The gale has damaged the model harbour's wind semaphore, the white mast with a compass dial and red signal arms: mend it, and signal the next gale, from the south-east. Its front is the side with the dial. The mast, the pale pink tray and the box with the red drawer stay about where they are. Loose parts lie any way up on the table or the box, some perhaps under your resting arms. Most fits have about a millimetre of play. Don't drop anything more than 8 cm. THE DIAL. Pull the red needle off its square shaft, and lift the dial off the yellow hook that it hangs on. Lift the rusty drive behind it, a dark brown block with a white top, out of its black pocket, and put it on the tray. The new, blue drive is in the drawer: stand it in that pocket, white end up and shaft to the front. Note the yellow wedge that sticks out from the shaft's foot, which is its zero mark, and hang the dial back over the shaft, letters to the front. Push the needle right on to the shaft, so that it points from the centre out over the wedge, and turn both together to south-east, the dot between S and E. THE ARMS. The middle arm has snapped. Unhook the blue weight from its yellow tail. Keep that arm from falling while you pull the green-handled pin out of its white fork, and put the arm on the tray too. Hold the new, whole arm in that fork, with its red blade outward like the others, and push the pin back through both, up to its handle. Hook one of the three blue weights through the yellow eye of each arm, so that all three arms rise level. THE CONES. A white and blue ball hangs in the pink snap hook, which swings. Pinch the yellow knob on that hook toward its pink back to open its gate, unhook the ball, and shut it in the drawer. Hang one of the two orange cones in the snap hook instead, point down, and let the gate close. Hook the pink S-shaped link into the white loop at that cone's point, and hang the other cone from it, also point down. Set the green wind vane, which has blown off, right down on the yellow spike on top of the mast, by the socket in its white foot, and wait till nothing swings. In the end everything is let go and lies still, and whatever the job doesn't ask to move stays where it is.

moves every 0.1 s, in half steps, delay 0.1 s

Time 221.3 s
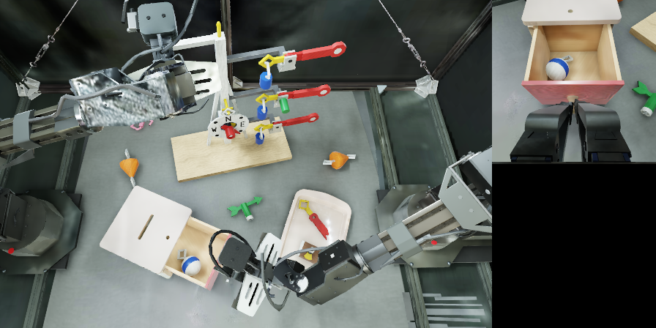C565 R493684277437573526460498408000 L469622347485574565403500477020

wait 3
R481496505
R463492512499498502500
R445488519
R437488530
R432490534
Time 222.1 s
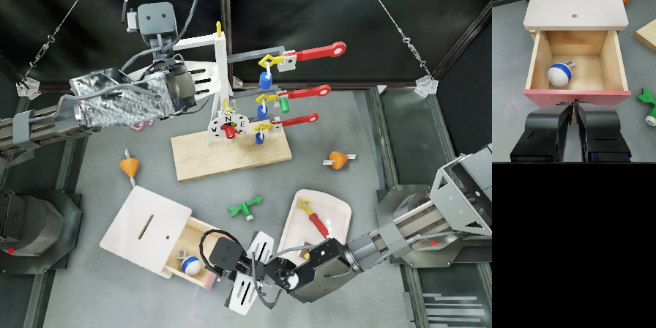C565 R487684278437574525462499408000 L469622347485574565403500477020

R426488534
R448488526
R452488524
R451488521
R452488524
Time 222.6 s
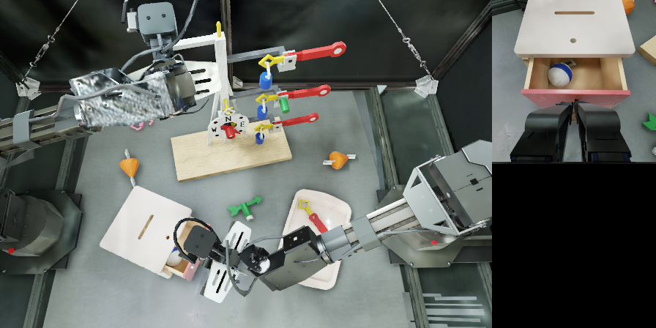C565 R477685283438574525461499408000 L469622347485574565403500477020

R463486519
R469486517
R471486515
R471486515
R472484514
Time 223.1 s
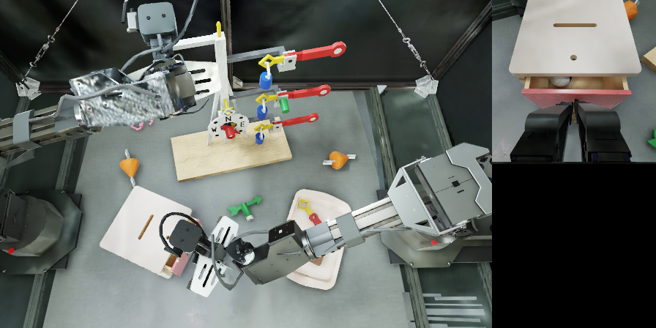C565 R471685285438574525461499408000 L469622347485574565403500477020

R478486513
R479488514
R478490513
R476492515
R482490514
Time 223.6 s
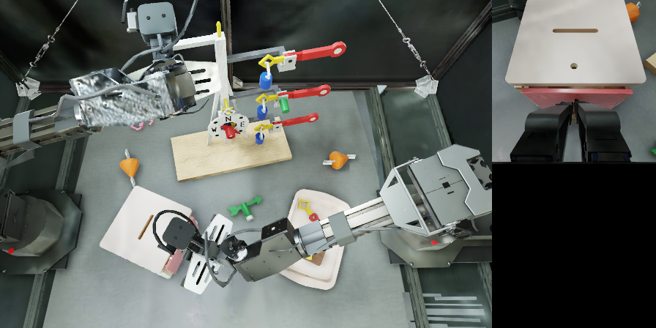C565 R468686286438574525461499408000 L469622347485574565403500477020

R486488509
R488486509
R488484509
R491484508
R491484508
R491486508
R494488505
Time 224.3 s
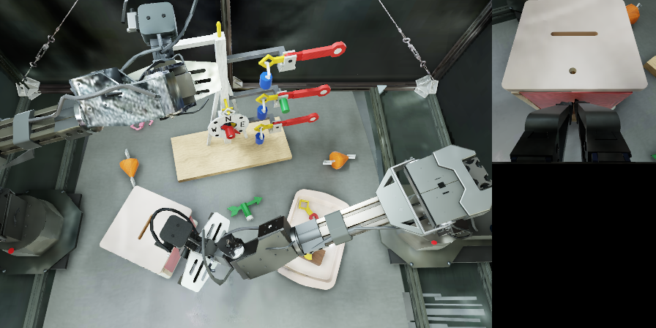C565 R467685287438574525461498408000 L469622347485574565403500477020

R496490502
R500494500
R500494500
R498494499
R500494500
R499494502
R498496499
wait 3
R522482491
R545468481499502502500
R565478494491516498540
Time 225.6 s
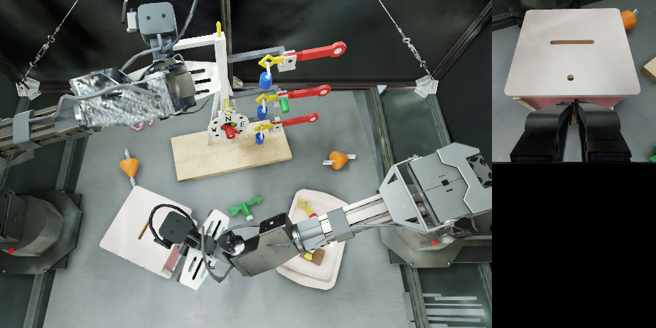C565 R469680288436572526460497409000 L469622347485574565403500477020

R576500505484526495540
R587520531474546491540
R594530549467562490525
R611538569463580489512
R624540584460592490500
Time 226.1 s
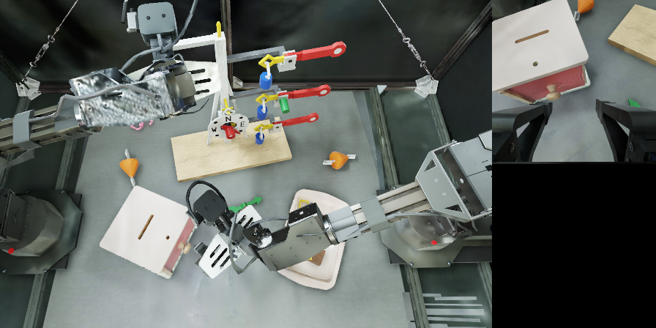C565 R486679294448579531429480433054 L469622347485574565403500477020

R635540590464598491500
R638540590467600490500
R641540585473602492500
R644540585478604493500
R647540581485602493500
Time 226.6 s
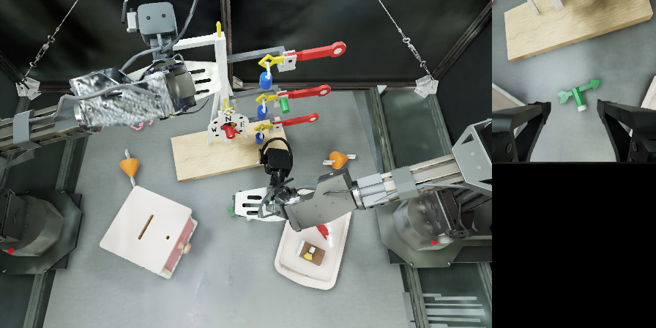C565 R513683314476589539405470511055 L469622347485574565403500477020

R647538581490600493500
R651538579498598493500
R652536578502598494500
R648534573508592496500
R645532570514588495500
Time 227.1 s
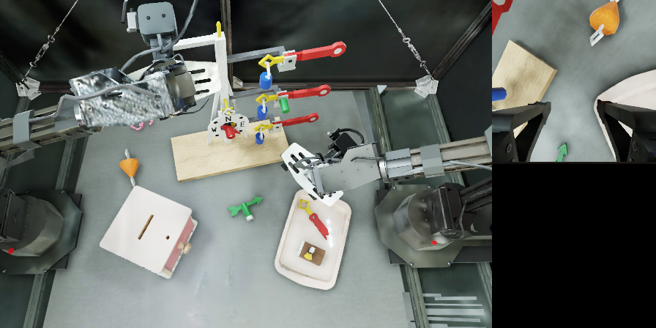C565 R541686333505590544443467575055 L469622347485574565403500477020

R628528560515576494500
R611526552514564491500
R574524529507536490500
R544522508501514488500
R525520497498504489500
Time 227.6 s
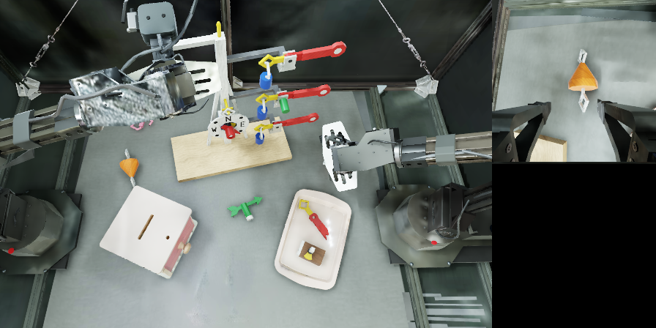C565 R558688343521587546479458588055 L469622347485574565403500477020

R522520494498502489500
R520520493498500489500
R520520493498500489500
R515516494499500492500
R509508494499500494500
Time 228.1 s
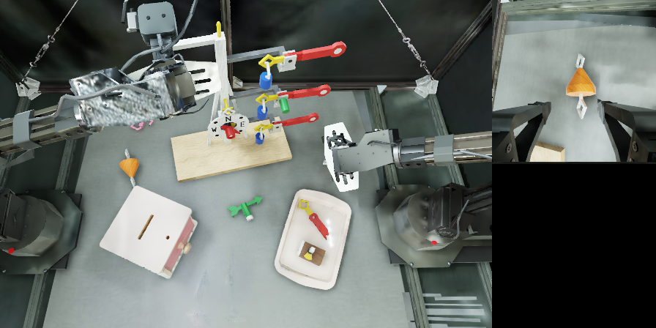C565 R560689343524586545478459589055 L469622347485574565403500477020

R505504496
R504502498
hold
hold
hold
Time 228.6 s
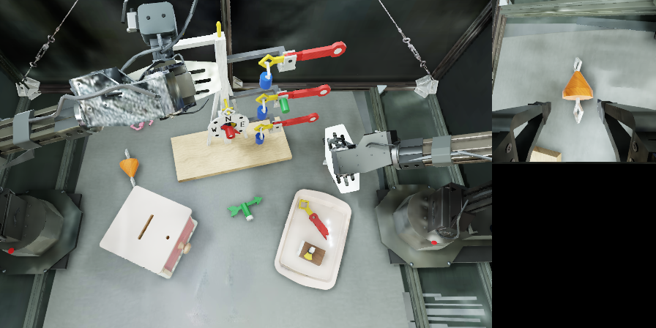C565 R561690343525586545478460589055 L469622347485574565403500477020

hold
R502524504500500497500
R507550508
R509554514
R513546520
R510528520
R507514518500502503500
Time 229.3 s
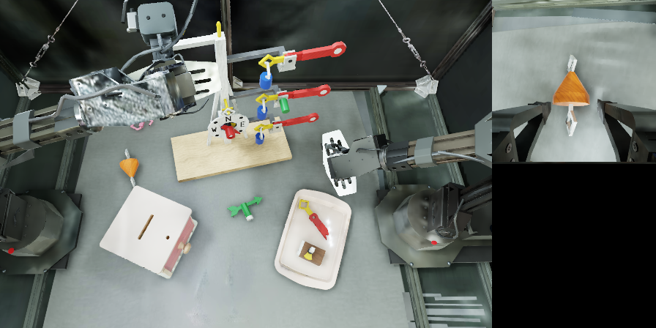C565 R562699345526585545476460589055 L469622347485574565403500477020

R503506510
R504502505
R504502505
R505502504
R505500504
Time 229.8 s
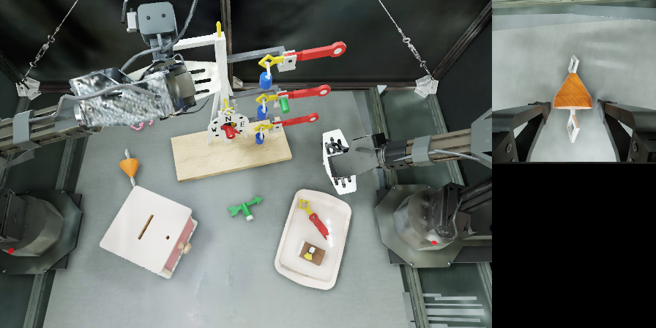C565 R563700346525586545476460589055 L469622347485574565403500477020

hold
hold
hold
R500500500500502500475
R500500500500500500475
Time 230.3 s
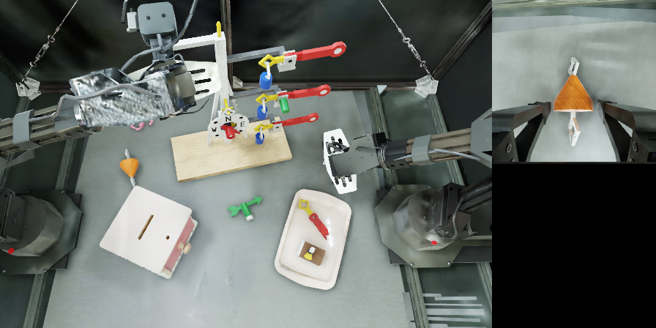C565 R563700346525586545477460589047 L469622347485574565403500477020

R500500500500500500484
R500500500500500500484
R500500500500500500484
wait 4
R492472501502500501490
R486446502502498504490
R464428498503506515490
R446426494506514525490
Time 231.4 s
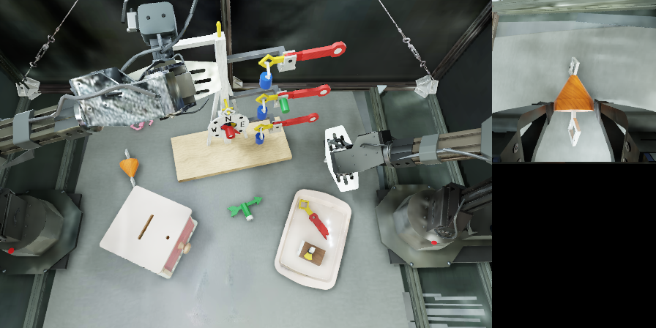C565 R562694346524586545480459589047 L469622347485574565403500477020

R418430488508522536490
R398434482509528547490
R374432477510532556490
R361428475508534562490
R351420472506532565490
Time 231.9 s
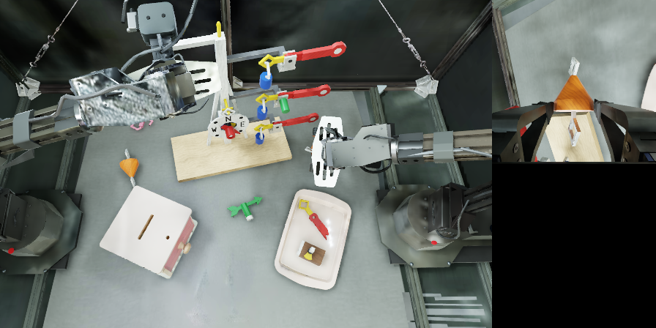C565 R541679344505587548520452585047 L469622347485574565403500477020

R349416471504532568490
R346414471502532570490
R345414473501530571490
R343414478500528573490
R339416483500524573490
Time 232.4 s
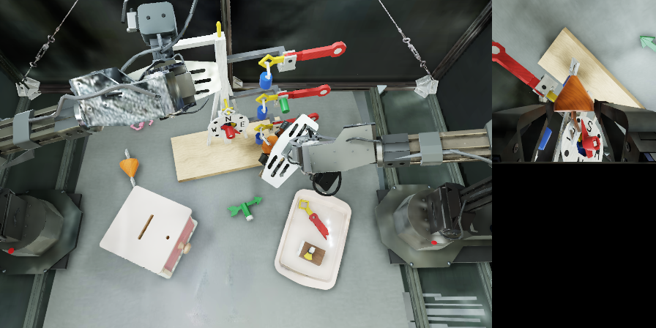C565 R510663339475581553564473572047 L469622347485574565403500477020

R338422498498522572490
R337428506500522570490
R340438522502516567490
R344448530507512563490
R365460535507506553490
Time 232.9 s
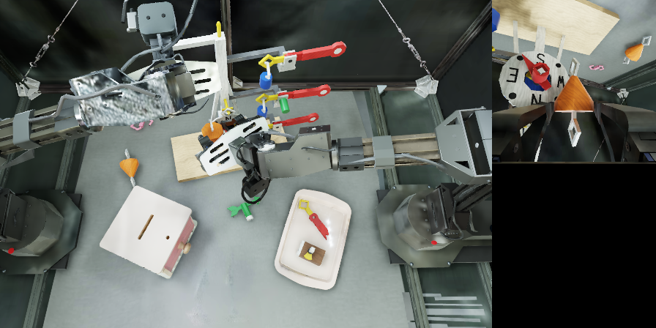C565 R477653343449561560581511557047 L469622347485574565403500477020

R384468537509502544490
R429472527507500528490
R465472513506498515490
R483470502503498510490
R487470498501498508490
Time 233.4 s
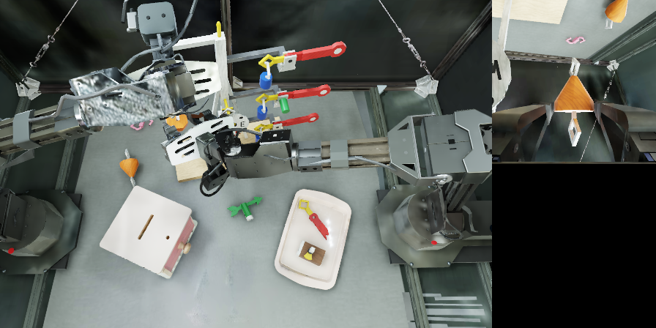C565 R464653348441550563579522557047 L469622347485574565403500477020

R490472497500498507490
R491470498500498507490
R494476498
R497484498
R498486499
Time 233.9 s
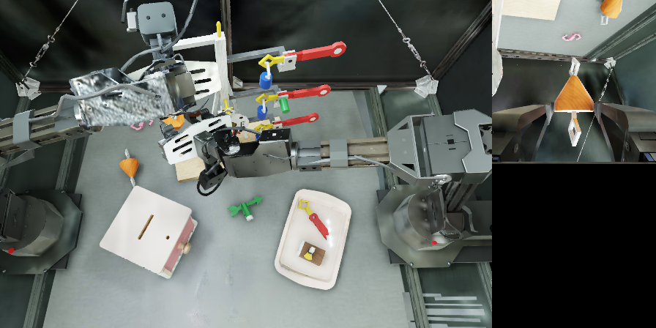C565 R462651347439549563578524557047 L469622347485574565403500477020

R500488500
R500490500
R500492500
R500496500
hold
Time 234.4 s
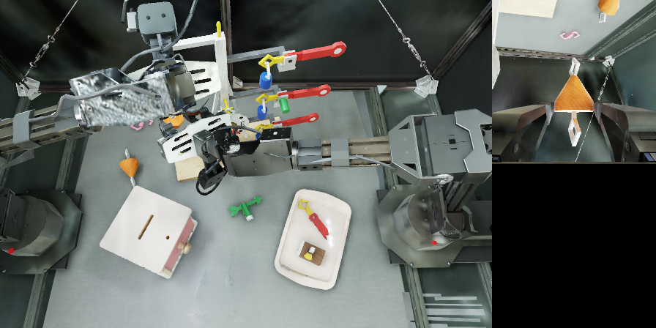C565 R462649347439548562578525557047 L469622347485574565403500477020

hold
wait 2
R497474490504498501490
R493446482508496503490
R491438478508494503490
R489444474505494504490
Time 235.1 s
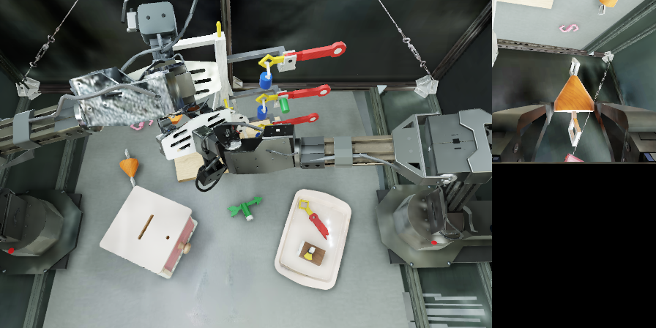C565 R462642347438545564577523559047 L469622347485574565403500477020

R496460479
R504460485
R504468488502496501490
R503474490
R506472489
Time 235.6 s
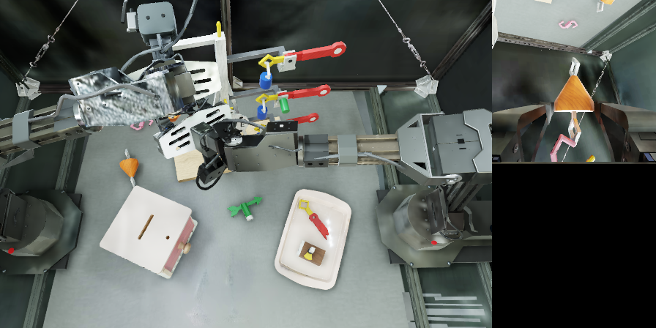C565 R462641346438547563577520560047 L469622347485574565403501477020

R510472493501500506490
R515474494
R516470495501500506490
R516472495501500506490
R518472496501500506490 L496500502
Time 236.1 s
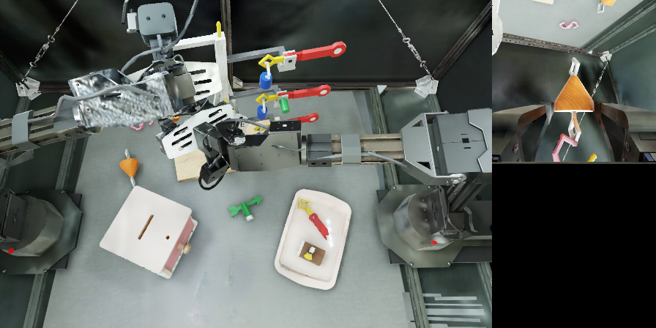C565 R464641346438547563577520561047 L470622346487574566402502478020

R520476497501500506490 L495502504
R520482500 L495502506
R517478498500500507490 L492502507
R515478494502500507490 L491502508
R512488494503500500490 L491502508499496504490
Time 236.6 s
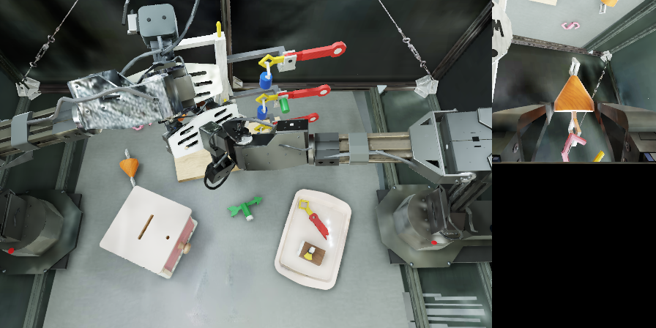C565 R466641347438547563577521561047 L470622346488574566402502479020

R509494494504498491490 L491502508499496504490
R506500492502498487490 L491502508499496504490
R502502491502500491490 L491502508499496504490
R502502491502500487490 L490504510499496504490
R504502495505500481490 L490502510499494504490
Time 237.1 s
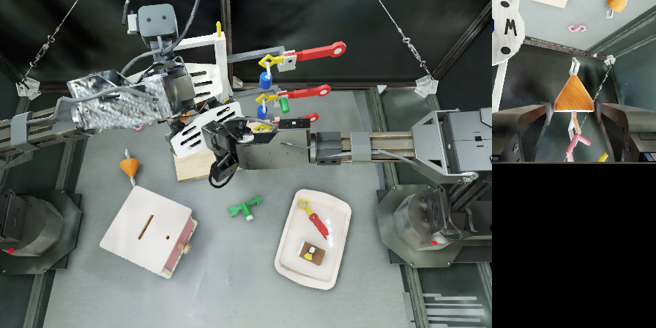C565 R468641347441550563577513562047 L470622345488575566402502479019

R505504496505500476490 L490502510501494506490
R504504495505502476490 L489502512501494506490
R504504498505502476490 L489502512501494506490
R504506501505502476490 L489502512501494506490
R503506500502502487490 L489502512501494506490
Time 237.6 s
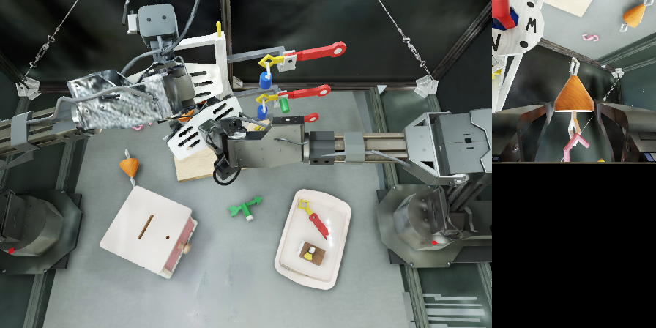C565 R469641347451557566578496562047 L471622345488575565402502479019

R500504500502502494490 L489502512501494506490
R498504499 L489502512501496506490
R498504496 L489502512501496506490
R498504496 L490502510499496504490
L490502510499496504490
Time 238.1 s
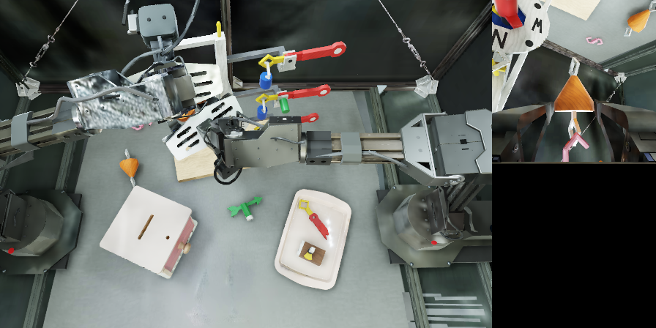C565 R469642347452558566579494562047 L471622345488575565402502479019

L492504511501496506490
R498502499 L489502512501496506490
R496494499500500507490 L490502510501494506490
R493486500497502518490 L490504510501494506490
R490486497497500523490 L489502512501494506490
R486488495497498523490 L490502513500494503490
R484490491499498522490 L490502513500494503490
R481496488497498520490 L490502510500496503490
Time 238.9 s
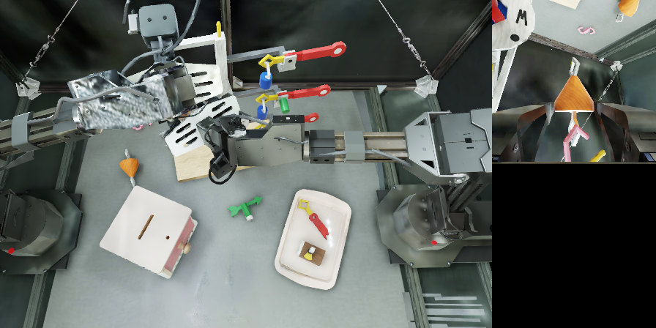C565 R467638348444551565579509561047 L470622345487575565402502479019

R482504487497498518490 L490502513500494503490
R482506487495498516490 L490502513500494503490
R482500487497498518490 L492502511
R482496484497498518490 L492502511
R485508486498498509490 L490502510500496503490
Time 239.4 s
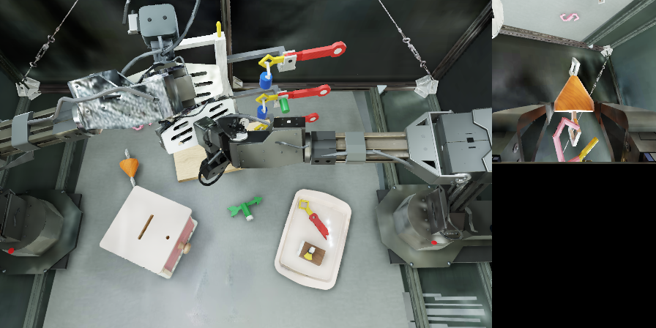C565 R463635347437543564577523560047 L470622345487575565402501479019

R488520486498498499490 L492502511
R492524487 L492504511500496503490
R492526487 L492502511500494503490
R491522488 L492502511
R491520488 L492502511
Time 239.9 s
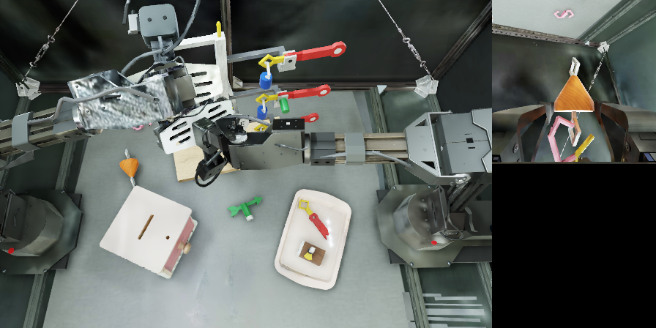C565 R463635346436543564576524560047 L470622345487575565402501479019

R491520488 L492502511
R494514491 L492502511
R498508493 L492502511
L492502511
R500506500 L492502511
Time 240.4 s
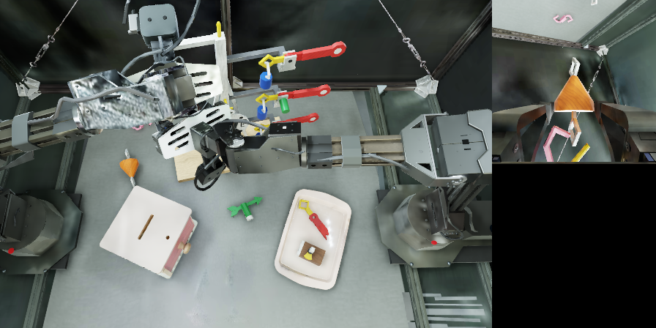C565 R462638345436544563576523561047 L470622345487575565402501479019

L492502511
L492502511
L492502511
L492502511
R501502498500500497490 L494502508500496503490
R505504496501500496490 L495502506500498500490
R505502496501500496490 L498502503
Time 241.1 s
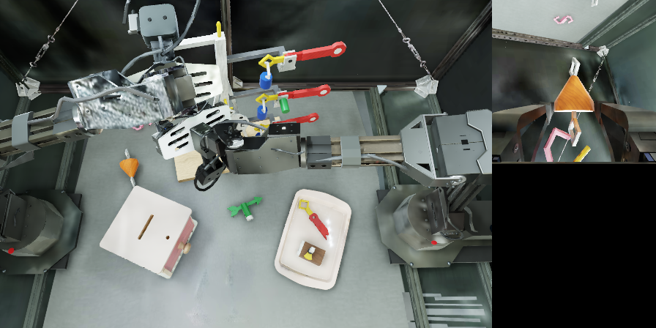C565 R462638345437545563577523560047 L470622345487575565402501479019

R505500496501500496490 L499500502
R506500495501500496490
R506500495501500496490
R506496495501498496490
R505496494
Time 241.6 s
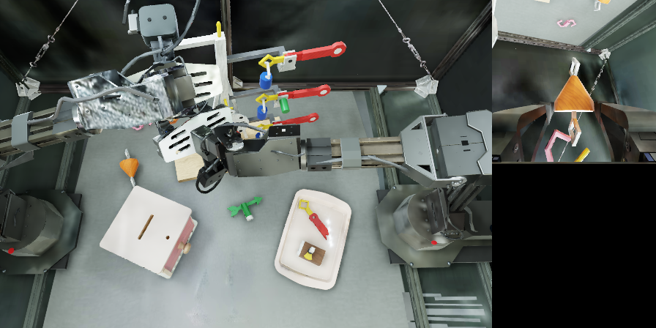C565 R463639344438546564577520560047 L470622345487575565402501480019

R508494496500500497490
R509492494
R508490493500500497490
R506488495
R505486496
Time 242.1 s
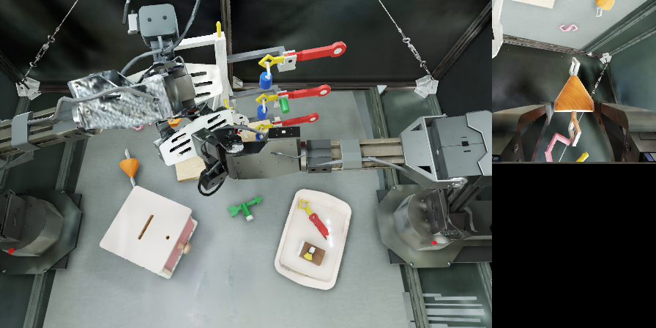C565 R464641343440549563578518560047 L470622345487575565402501479019

R504484498
R503484500
R503484500
R501490498
R502494501
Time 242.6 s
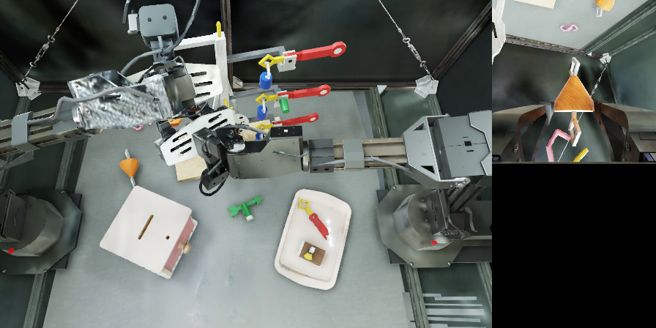C565 R464639343439548563578518560047 L470622345487575565402501479019

R502496501
hold
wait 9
R505504504
R508508503500500497490
R511510506
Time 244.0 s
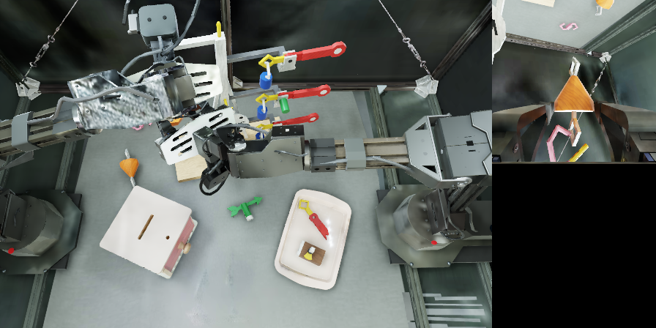C565 R464638343439548563577518561047 L470622345487575565402501479019

R514510505
R515510507
R512504504
R509502504
R506502505
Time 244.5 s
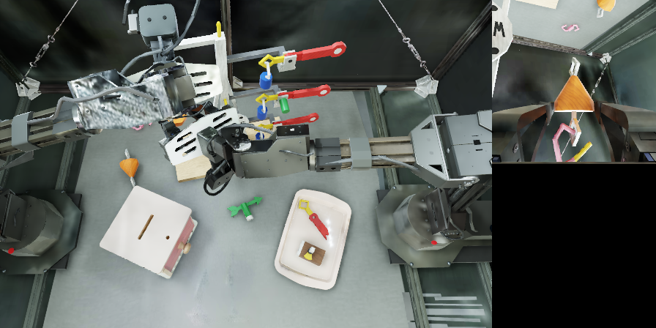C565 R466638342439548563577518561047 L470622345487575565402501479019

R505506504
R503508502
R505508504
R505508504
R505510504
R502506504
R502504504
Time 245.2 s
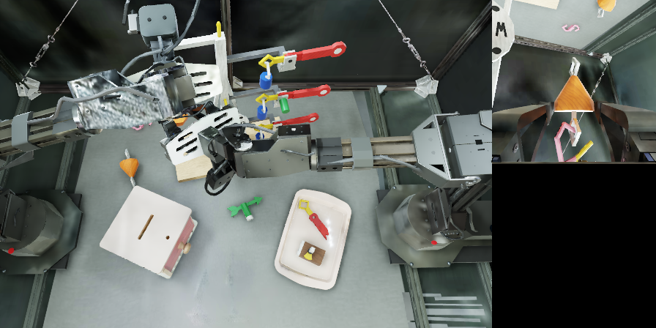C565 R466639342439549563577518561047 L470622345487575565402501479019

R502504501
hold
hold
R502498504
hold
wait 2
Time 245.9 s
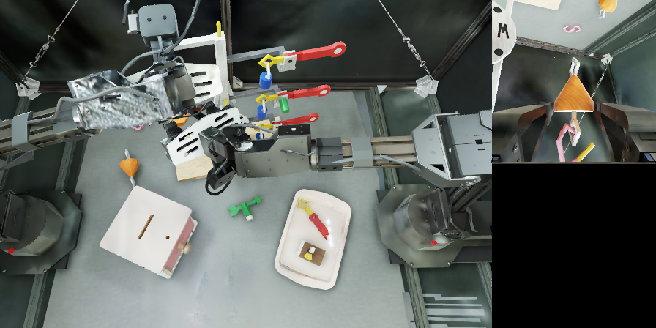C565 R467639343440549563578518560047 L470622345487575565402501479019

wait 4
R498510499501504496490
R500516497502508491490
R500518497501512488490
R499518494501512488490
R502514491502508484490
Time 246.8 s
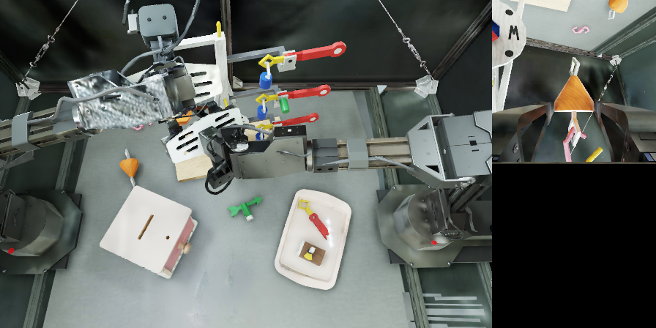C565 R469640345448551568583513554047 L470622345487575565402501479019

R503516490503506482490
R503510492503502482490
R505504496502502484490
R505504496501500486490
R501504496502500491490
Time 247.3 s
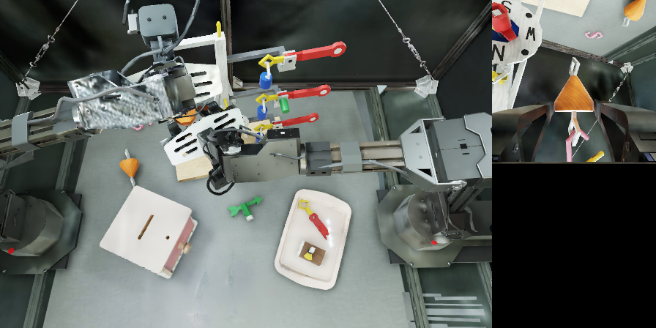C565 R471640344456555571585501552047 L470622345487575565402501479019

R496508495 L499500502500500500514
R495508494 L496500502
R495506494 L494500501
R493508492 L496498495501502498495
R492508494 L494498495
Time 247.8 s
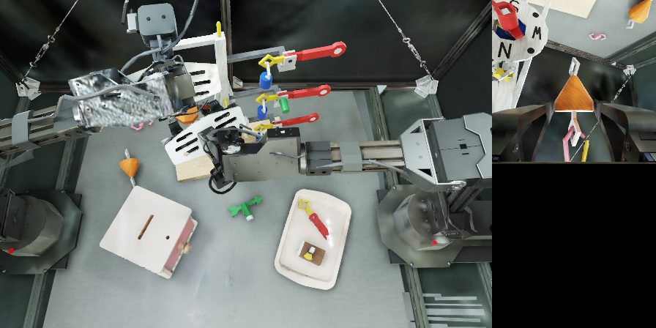C565 R471640345457555571585500552047 L469623346486575565402500478032

R494506495 L494496495
R498508496 L494496495500502500508
R500506497 L492494497500500500508
R499506502 L496494495501502498513
R495504504 L500494497501502498509
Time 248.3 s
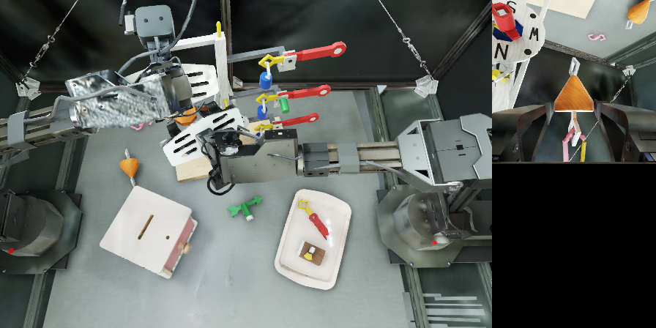C565 R471641344457555571585499552047 L468623346485575565402500478040

R492502504 L501494498501502498505
R492496504 L502494497
R492496504 L502494497
R492498507 L502494497
R493498510 L504496495
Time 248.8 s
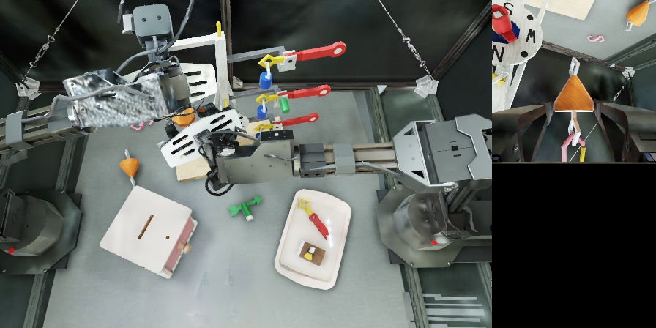C565 R470642344457556571585499552047 L468622346486575565402500478045

R494498511 L502498497
R493498510 L502498497
R493498510 L502498497
R493496510
R494496511
